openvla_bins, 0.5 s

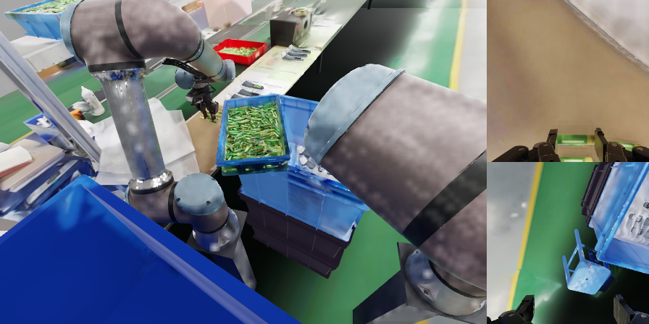R 593 -245 474, 24 26 93, -95 -12 28, 88. L -168 -225 1107, 13 68 72, -86 -29 43, 44. Camera 670, -14 -67 -73

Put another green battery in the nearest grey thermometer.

128 128 128 128 128 128 255 240 59 146 131 130 128 12
